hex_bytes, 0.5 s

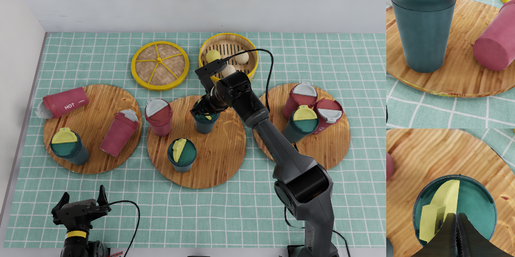R 34 784 414, -22 92 33, 85 1 53, 0. L -328 865 164, -14 40 91, 98 -7 18, 100. Camera 969, -1 92 39, 100 1 0

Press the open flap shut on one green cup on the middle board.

7B677796080375A7FFFFF800800800800800800000
